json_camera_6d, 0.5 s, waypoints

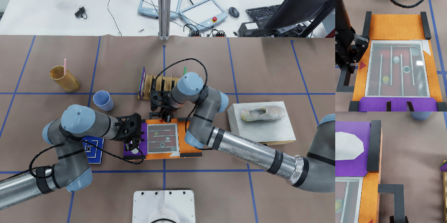R -31 13 818, -36 35 87, -6 -93 35, 15. L -113 107 712, 44 29 85, 6 94 -35, 27. Camera 820, 2 -35 -94
{"right": {"position": [-0.031, 0.013, 0.818], "rotation": [-0.932, -0.071, -0.356, -0.063, -0.934, 0.352], "gripper": 0.015}, "left": {"position": [-0.113, 0.107, 0.712], "rotation": [0.897, -0.206, -0.391, 0.064, 0.936, -0.347], "gripper": 0.027}}

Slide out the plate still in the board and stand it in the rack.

{"right": {"position": [-0.030, 0.013, 0.819], "rotation": [-0.933, -0.071, -0.353, -0.062, -0.935, 0.350], "gripper": 0.000}, "left": {"position": [-0.088, 0.111, 0.727], "rotation": [0.947, -0.162, -0.277, 0.058, 0.935, -0.349], "gripper": 0.027}}
